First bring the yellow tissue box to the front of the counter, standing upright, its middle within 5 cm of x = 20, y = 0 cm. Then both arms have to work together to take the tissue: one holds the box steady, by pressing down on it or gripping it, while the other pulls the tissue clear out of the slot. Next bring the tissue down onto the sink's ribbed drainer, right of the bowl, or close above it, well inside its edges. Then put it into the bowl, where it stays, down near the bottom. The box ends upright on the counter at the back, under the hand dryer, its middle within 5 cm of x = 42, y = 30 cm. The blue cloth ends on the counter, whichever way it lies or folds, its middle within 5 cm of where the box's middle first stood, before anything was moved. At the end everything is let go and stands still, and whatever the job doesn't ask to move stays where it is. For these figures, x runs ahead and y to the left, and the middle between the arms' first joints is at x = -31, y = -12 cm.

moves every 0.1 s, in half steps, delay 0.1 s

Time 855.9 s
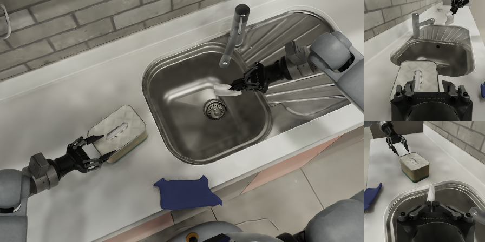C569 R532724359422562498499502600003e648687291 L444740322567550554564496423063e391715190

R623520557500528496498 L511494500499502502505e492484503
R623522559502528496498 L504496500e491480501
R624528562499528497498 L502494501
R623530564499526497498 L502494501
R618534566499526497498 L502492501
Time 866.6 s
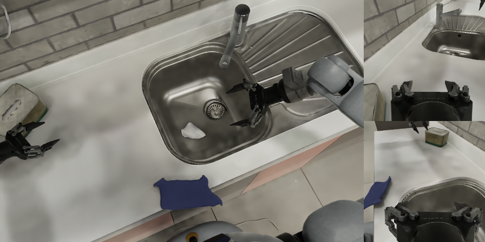C569 R528730343424565498496498600102e652687283 L404736329560558555568499427074e386703202

L632500438497530507508
L632500438497530507505
L629506434495530507508
L629508434496530505505
L627514433496530505508
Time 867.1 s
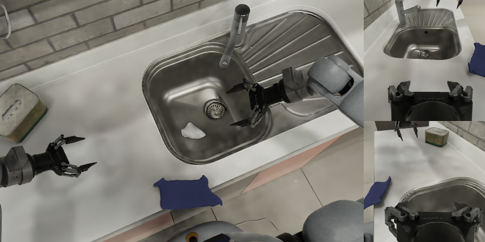C569 R528730343424565498496498600102e652687283 L435738313568563537548500412084e386701196

L626518435497530507505
L626520435497530507507
L629520434497530507505
L622520436498528506507
L619518437498528506505
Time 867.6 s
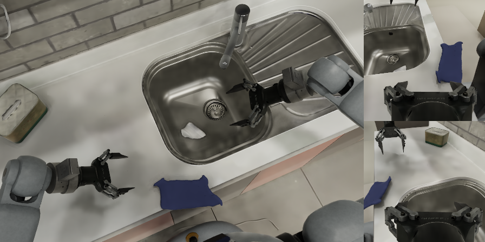C569 R528730343424565498496498600102e652687283 L466743297571569517525498403094e386703198

L599516448498524506506
L585510457498520504500e499502539
L553506472499514502500e497490527
L534504480499510502500
L516500492
